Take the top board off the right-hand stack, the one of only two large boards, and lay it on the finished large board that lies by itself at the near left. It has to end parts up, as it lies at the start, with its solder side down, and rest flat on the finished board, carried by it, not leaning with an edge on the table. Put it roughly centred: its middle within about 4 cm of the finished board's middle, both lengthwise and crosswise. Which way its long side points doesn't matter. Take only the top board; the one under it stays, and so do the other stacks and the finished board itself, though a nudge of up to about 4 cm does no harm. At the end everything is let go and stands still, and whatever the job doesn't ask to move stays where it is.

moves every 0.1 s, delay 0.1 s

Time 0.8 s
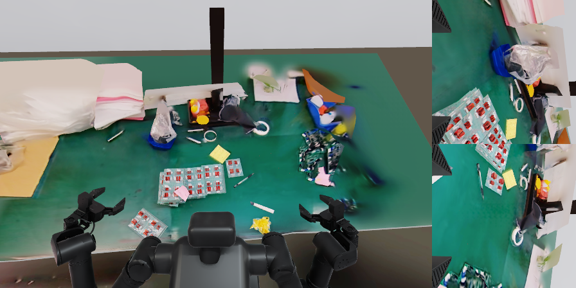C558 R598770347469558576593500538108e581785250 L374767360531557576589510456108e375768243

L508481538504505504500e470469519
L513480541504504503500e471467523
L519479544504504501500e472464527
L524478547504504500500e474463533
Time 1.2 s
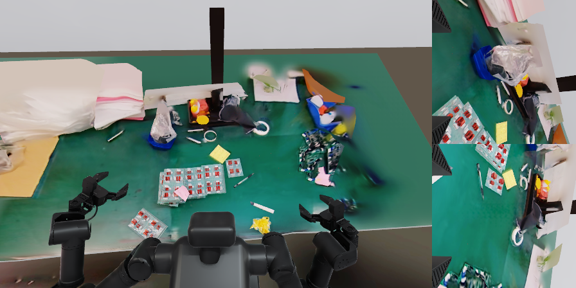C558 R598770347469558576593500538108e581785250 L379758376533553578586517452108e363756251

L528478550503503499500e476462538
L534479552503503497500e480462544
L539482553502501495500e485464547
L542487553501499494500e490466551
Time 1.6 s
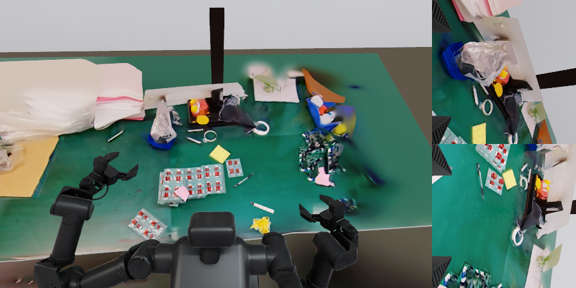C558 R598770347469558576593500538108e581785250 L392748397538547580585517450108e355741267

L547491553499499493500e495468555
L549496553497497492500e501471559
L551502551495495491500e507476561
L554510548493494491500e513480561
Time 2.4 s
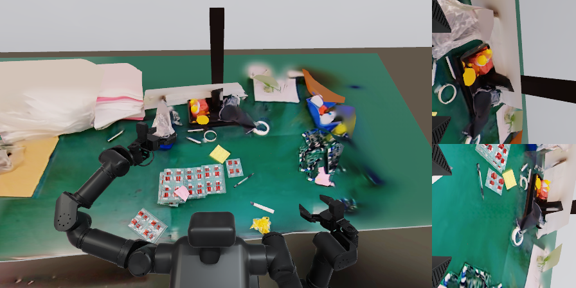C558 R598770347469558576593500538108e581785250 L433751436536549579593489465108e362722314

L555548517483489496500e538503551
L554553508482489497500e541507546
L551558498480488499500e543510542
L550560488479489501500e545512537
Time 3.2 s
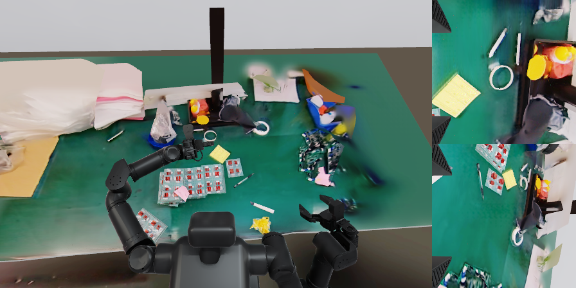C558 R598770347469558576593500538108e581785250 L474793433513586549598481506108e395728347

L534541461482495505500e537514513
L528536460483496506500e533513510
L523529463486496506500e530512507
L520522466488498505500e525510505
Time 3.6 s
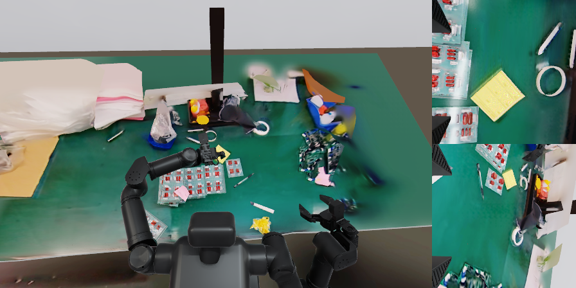C558 R598770347469558576593500538108e581785250 L487808417503596527598492517108e409733352

L515518472490499504500e519509503
L511512480493499503500e514506502
L507507488496499502500e509504501
L502503495e503502500
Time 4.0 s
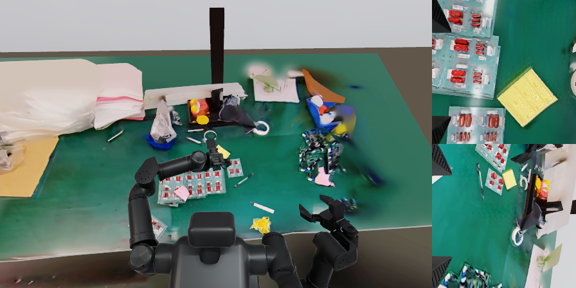C558 R598770347469558576593500538108e581785250 L492814407498599515598499520108e416736353

L500502498
hold
hold
hold
L501506500499499499460
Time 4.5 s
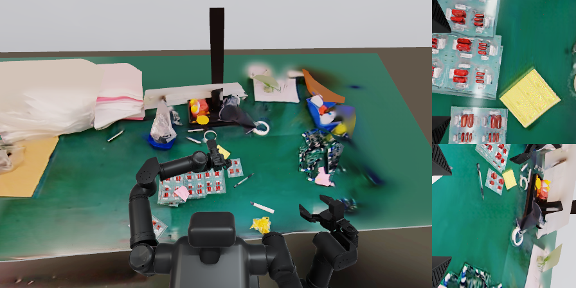C558 R598770347469558576593500538108e581785250 L492814406497599514598500520108e417736353

L501512501499499499460
L501516501500499500460
L502516500500500501460
L502516500500500500465
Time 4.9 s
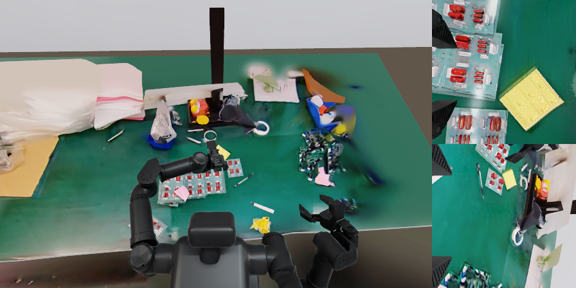C558 R598770347469558576593500538108e581785250 L493818407497599514598500521074e418738353

L501515501500500500476
L499516500500500500486
L500516500500500500495
L500516499500500500493
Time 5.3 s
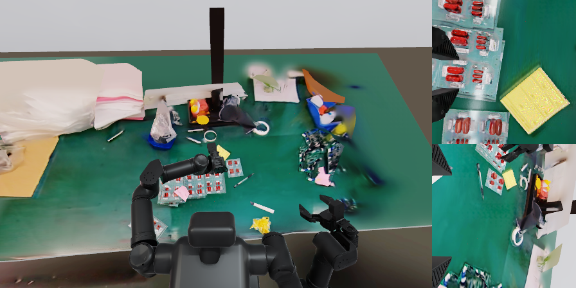C558 R598770347469558576593500538108e581785250 L493823407497599514598500521042e420741353

L500515500500500501494
L500512500500500501495
L500509500
L500505500500501500474
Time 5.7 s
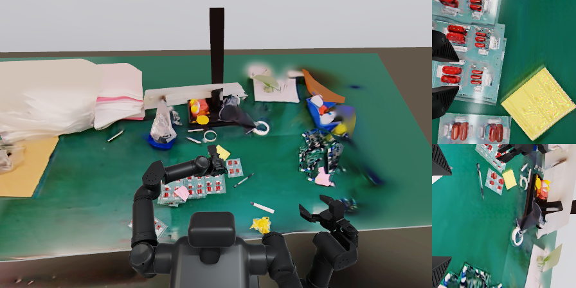C558 R598770347469558576593500538108e581785250 L493829407497599513598500522036e421743353

L501502500500501500474
L501501500501500500480
L500501500501500500484
L500501500500500500484
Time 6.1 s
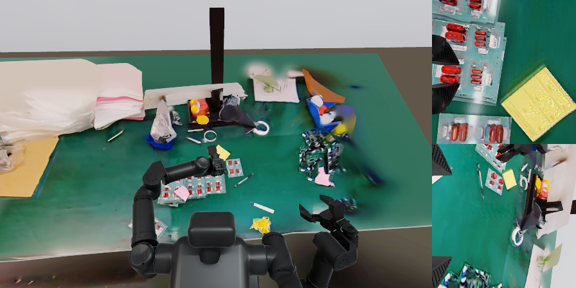C558 R598770347469558576593500538108e581785250 L493830407497599514598500521027e421744353

L499501500500500500484
L501499501
L504497500
L509496501
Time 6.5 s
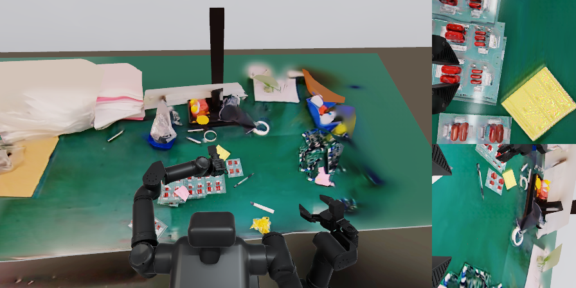C558 R598770347469558576593500538108e581785250 L493830407497599514598500521027e422744353

L514496501
L515496502
L515497502
L511488502
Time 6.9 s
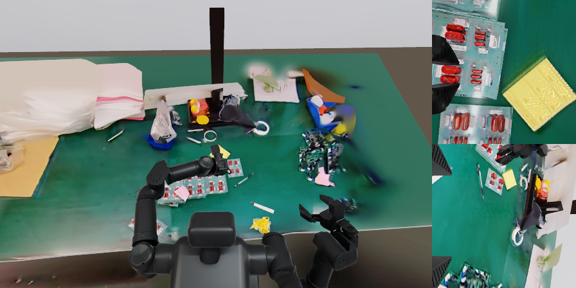C558 R598770347469558576593500538108e581785250 L497829407497599514598500521027e425744353

L508480501
L505463503
L504450502
L496445499
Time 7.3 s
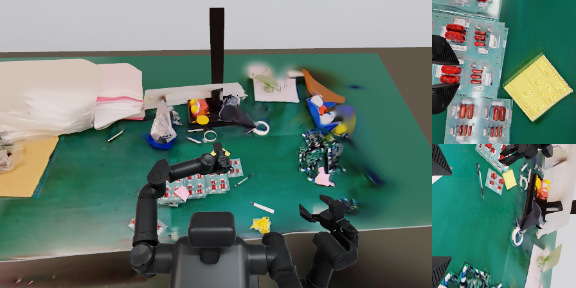C558 R598770347469558576593500538108e581785250 L500820406496599513598501521027e426740354

L489446495
L483451489
L482454486
L480460485
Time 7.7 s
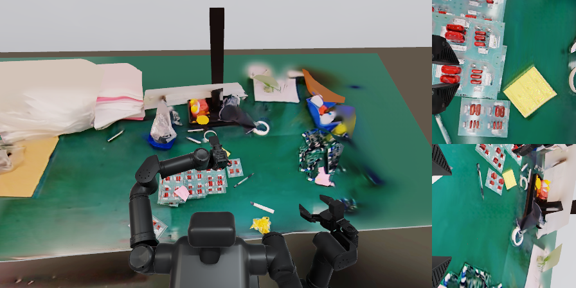C558 R598770347469558576593500538108e581785250 L495801403496599513598501522027e418732354

L480463485
L488477491
L497490498
L501498499
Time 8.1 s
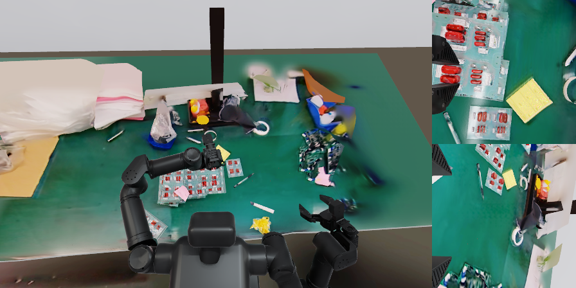C558 R598770347469558576593500538108e581785250 L488791399497599514598500522027e409727352

L501498500
L501498500
L500498501
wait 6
L498500500e498500499
L490501500499499500490e492501498
L479501501499498499490e482502495
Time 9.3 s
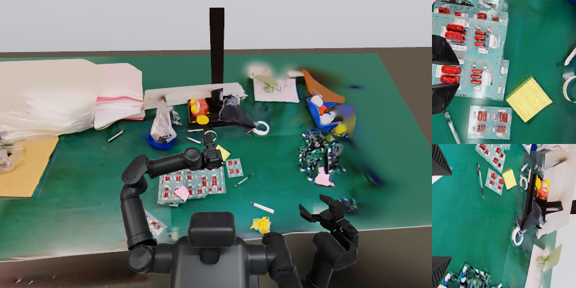C558 R598770347469558576593500538108e581785250 L488790399497599514598500521027e409727352

L468502501499496499490e472503491
L460504499499495499490e466504487
L453505496499494498490e460505482
L446504493499493498490e454506476
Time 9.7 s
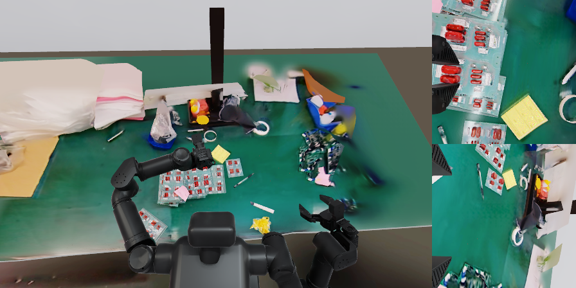C558 R598770347469558576593500538108e581785250 L477790399497599513597499526027e399727349

L441504489500493498490e452506471
L438505484500493499490e451506464
L436505479499492499490e452505458
L437505474499491499490e454504452
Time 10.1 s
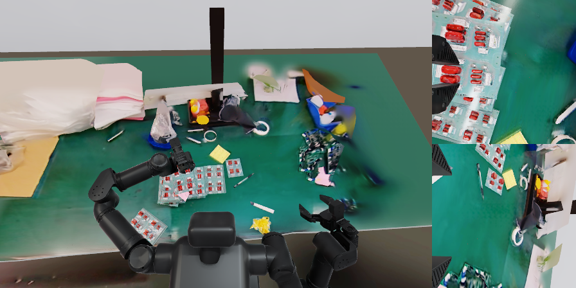C558 R598770347469558576593500538108e581785250 L449792394498599512593497537027e377730334

L437504468500491499490e456504445
L441504462500491499490e461503440
L444503459500491500490e467501437
L450502456500491501490e474500435
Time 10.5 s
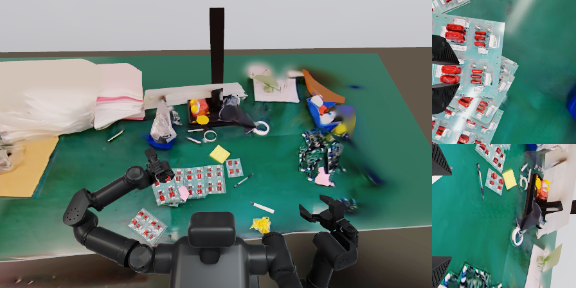C558 R598770347469558576593500538108e581785250 L424793381498599511587496550027e360731312

L455502454500492501490e480499434
L461501452500492501490e486497434
L467501453500492501490e492496436
L474501456500493502490e498496441
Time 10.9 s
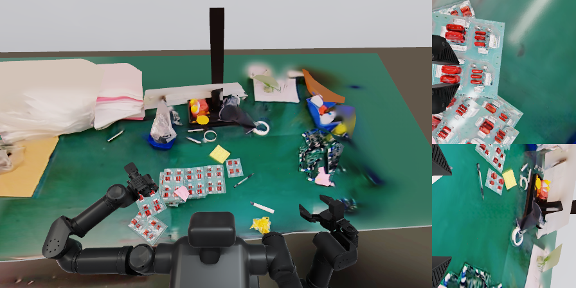C558 R598770347469558576593500538108e581785250 L407793365495599511581497559027e353730289

L479500459500494502490e502495447
L484500462500494502490e505495452
L488500468500495501490e507495459
L493500474500496501490e507496468
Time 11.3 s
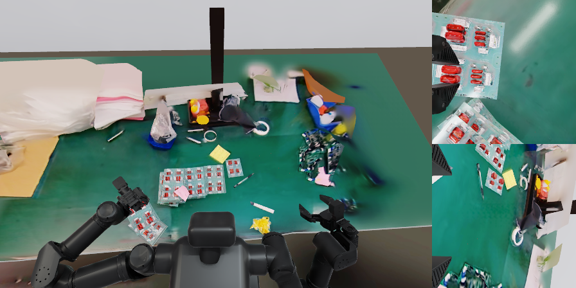C558 R598770347469558576593500538108e581785250 L398792349492599510574499567027e353728267

L495500481500497501490e506497477
L498501488e504498487
L499501495e502499495
hold
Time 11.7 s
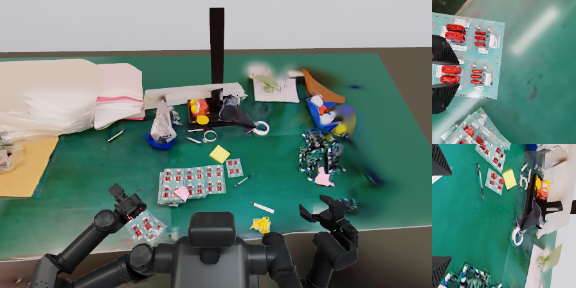C558 R598770347469558576593500538108e581785250 L395792341491599510571500570027e355727257

hold
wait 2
L500505501500499500490e499499502
L500515503499496499490e498498508
L501529504497492498490e496497516
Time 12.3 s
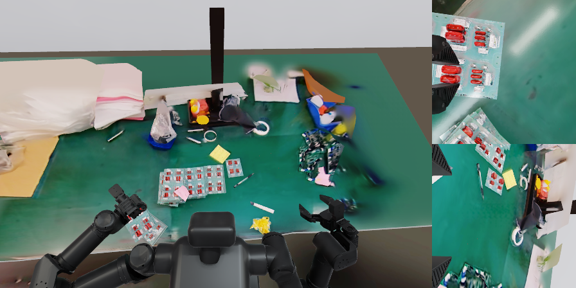C558 R598770347469558576593500538108e581785250 L395794341490599510570499571027e355727258

L500542504497489498490e494497523
L499551501497488499490e495498525
L498555495497488500490e495501527
L497554492498490501490e496504525
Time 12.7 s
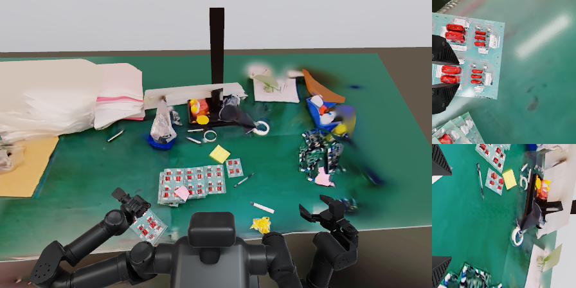C558 R598770347469558576593500538108e581785250 L394810344490599508558499581027e353726266

L497548489499491501490e497506521
L498538488499493501490e498506516
L499524490499496501490e499504510
L500511494e500502504
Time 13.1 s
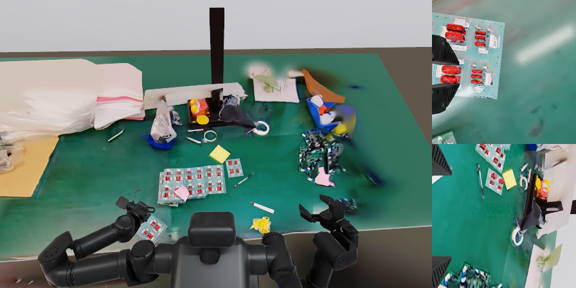C558 R598770347469558576593500538108e581785250 L393825342488599507549499587027e352728274

L500503498
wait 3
L500501501
L500502501
L501503500
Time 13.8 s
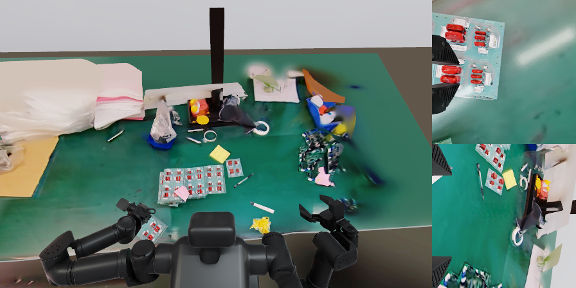C558 R598770347469558576593500538108e581785250 L393828341487599507548500588027e352728275

L500503500
L500504500
L500504499
L500504499
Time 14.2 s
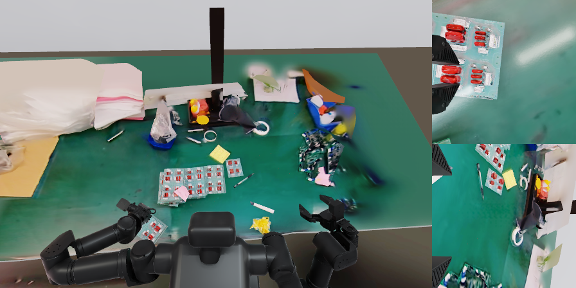C558 R598770347469558576593500538108e581785250 L393829341488599507548500588027e352729275

L500504499
L500503499
L500500500
hold
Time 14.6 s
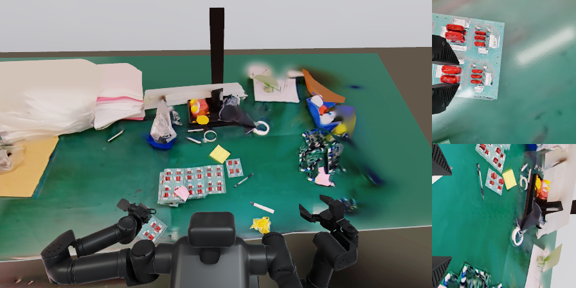C558 R598770347469558576593500538108e581785250 L393830341487599507548500588027e352729276

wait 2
L500500500500500500514
L500500500500500500509
L500500500500500500507
hold
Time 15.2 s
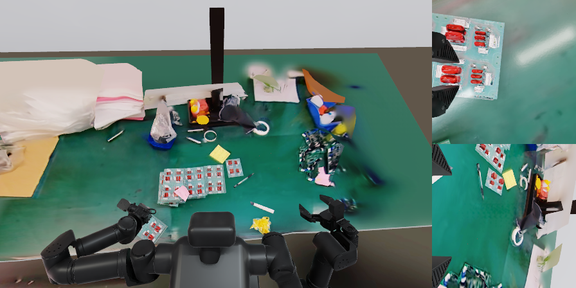C558 R598770347469558576593500538108e581785250 L393830341487599507548500588034e352729276

hold
hold
hold
L500488500500500500520
L500475500500500500520
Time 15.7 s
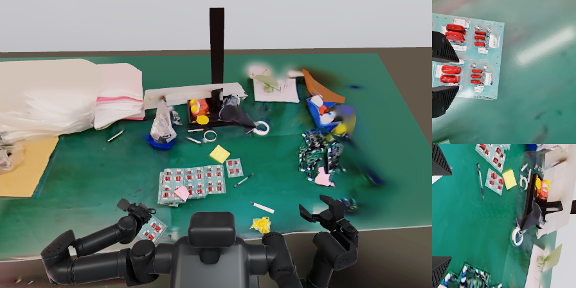C558 R598770347469558576593500538108e581785250 L393829341488599506548500588036e352729275

L499458502501500500516
L500447502501500500507
L500464505
L500487506
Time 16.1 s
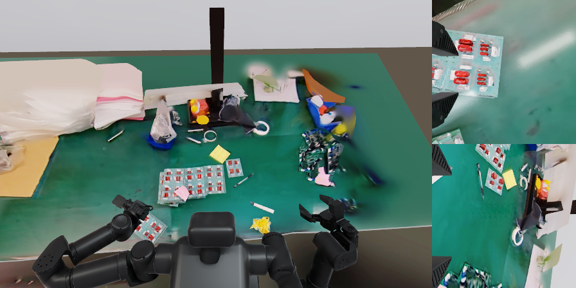C558 R598770347469558576593500538108e581785250 L393816340488599504547502588053e353725269

hold
hold
hold
hold
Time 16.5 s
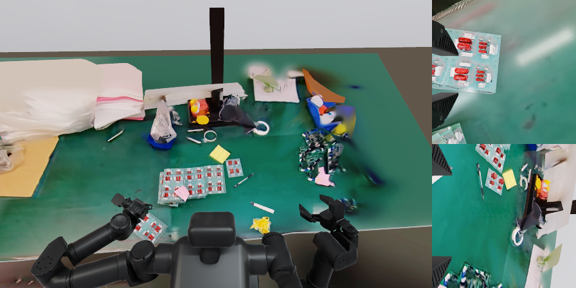C558 R598770347469558576593500538108e581785250 L393812341488599507548500588054e353725268

hold
hold
hold
hold
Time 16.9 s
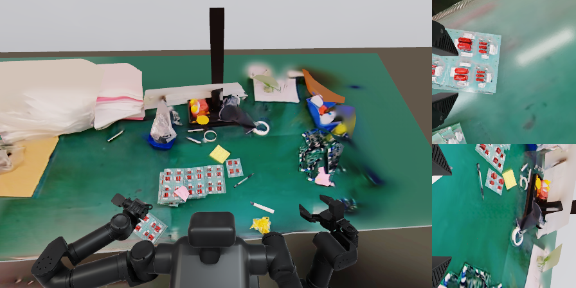C558 R598770347469558576593500538108e581785250 L393813341488599506548500588054e353725268

hold
hold
hold
hold
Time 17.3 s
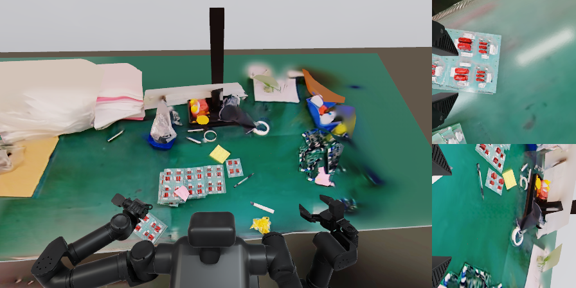C558 R598770347469558576593500538108e581785250 L393813341488599506548500588054e353725268

done
